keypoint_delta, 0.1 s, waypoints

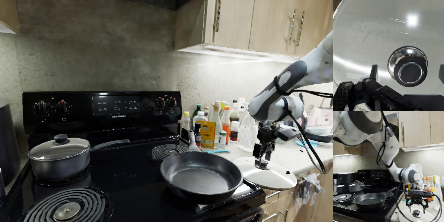R 451 373 714, 0 100 0, -82 0 -58, 88. Camera 422, 1 20 98, 100 -3 0

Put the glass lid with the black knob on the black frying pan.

R499498498502500499502501499
